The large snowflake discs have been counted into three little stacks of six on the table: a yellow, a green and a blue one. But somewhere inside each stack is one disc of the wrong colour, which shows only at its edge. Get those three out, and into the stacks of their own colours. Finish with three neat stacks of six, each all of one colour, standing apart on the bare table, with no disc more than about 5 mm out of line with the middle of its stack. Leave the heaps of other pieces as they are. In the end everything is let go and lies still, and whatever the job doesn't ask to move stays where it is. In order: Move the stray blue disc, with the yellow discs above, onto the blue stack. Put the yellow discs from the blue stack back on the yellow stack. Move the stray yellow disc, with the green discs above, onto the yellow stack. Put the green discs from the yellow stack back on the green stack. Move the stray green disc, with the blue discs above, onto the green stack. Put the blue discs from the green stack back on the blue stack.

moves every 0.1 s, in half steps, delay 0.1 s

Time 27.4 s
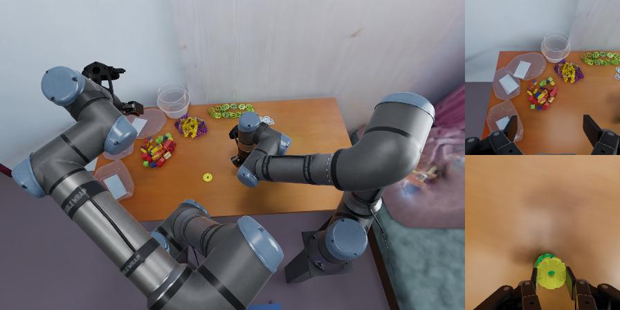C559 R514760389500600500592500540039 L413662383496587548600501506087

R716508469
R669508467
R618508474
R574504482
R538502491
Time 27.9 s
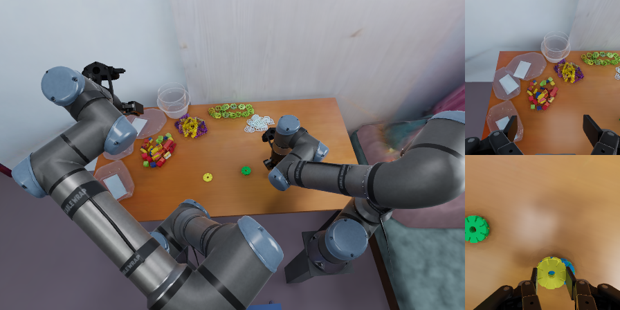C559 R544761385500600499592500540039 L413662383496587548600501506087

R518500496
R508500498
R502498499
hold
hold
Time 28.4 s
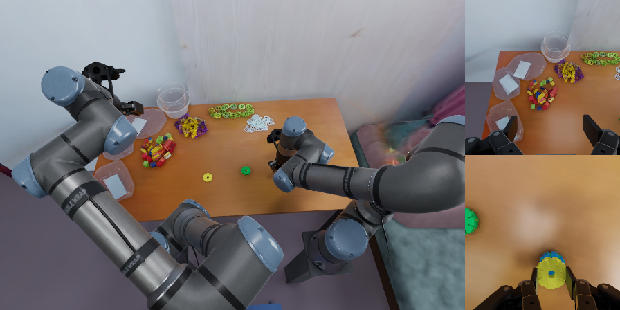C559 R548761384500600500592500540039 L413662383496587548600501506087

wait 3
R500512500
R504534500
R508546498
R508542498
R508530498
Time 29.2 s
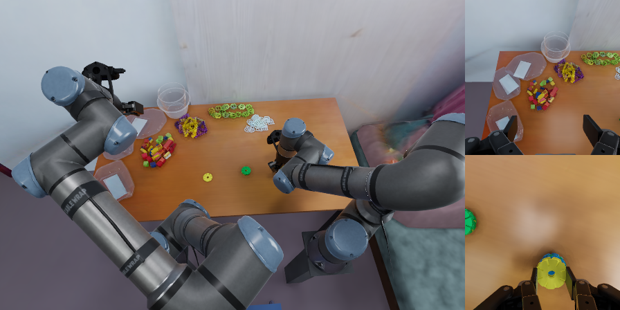C559 R548764384499600500592501540039 L413662383496587548600501506087

R506518499
R504510498
R504506498
R502504499
hold
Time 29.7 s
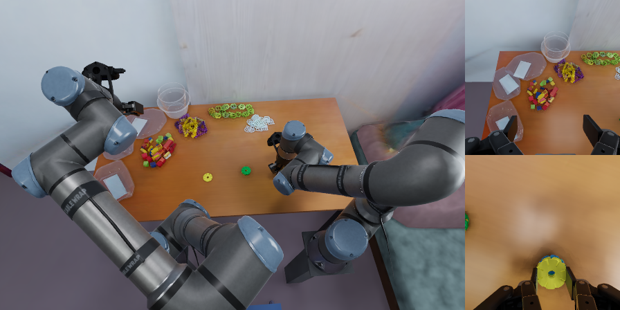C559 R549767384499600500592500540039 L413662383496587548600501506087

hold
R502500499500500500514
R500500500500500500512
R500502500500500500512
R500504500500500500512
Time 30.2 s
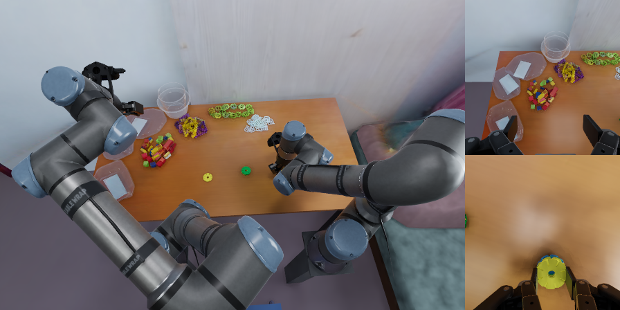C559 R549767384500600500592500540042 L413662383496587548600501506087

R500504500500500500508
hold
hold
hold
hold
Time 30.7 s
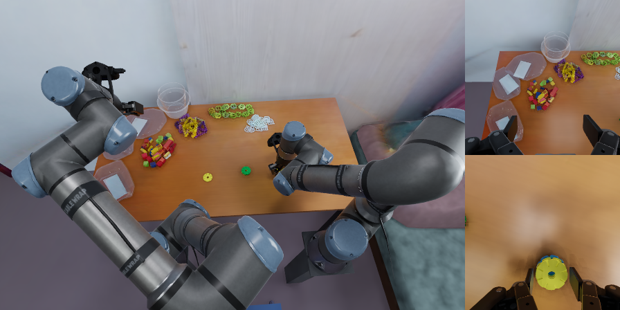C559 R549767384500600500592500540051 L413662383496587548600501506087

hold
R500504500
R500512500
R500516500
R500514500
R500510500
R500506500
hold
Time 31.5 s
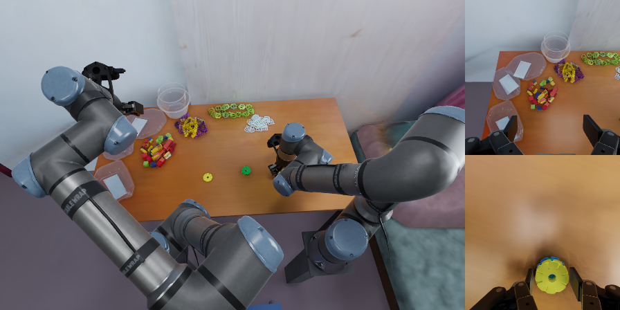C559 R549769384500600500592500540051 L413662383496587548600501506087

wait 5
R500500500
R500502500
hold
R500504500
R500504500
R500504500
R500504500
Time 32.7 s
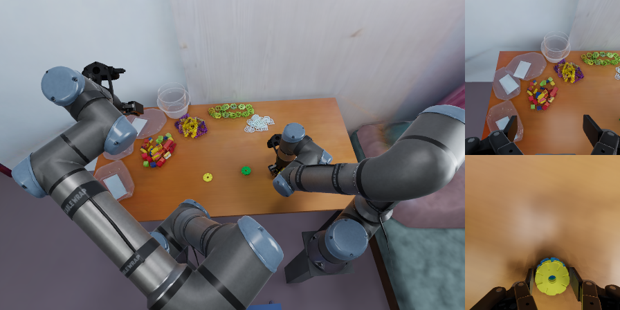C559 R549770384500600500592500540051 L413662383496587548600501506087

hold
R500504500
hold
R500504500
hold
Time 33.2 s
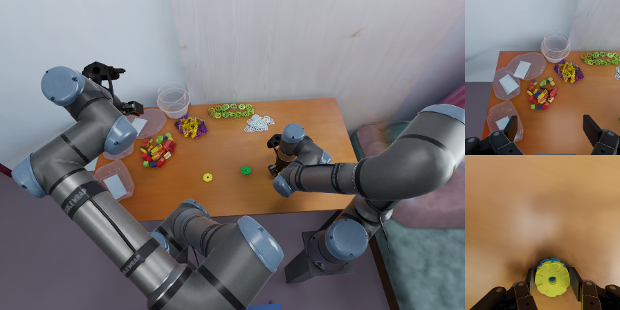C559 R549770384500600500592500540051 L413662383496587548600501506087

hold
R500500500
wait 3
R500492500
R500478500
R500468500
R498470501
R498478501
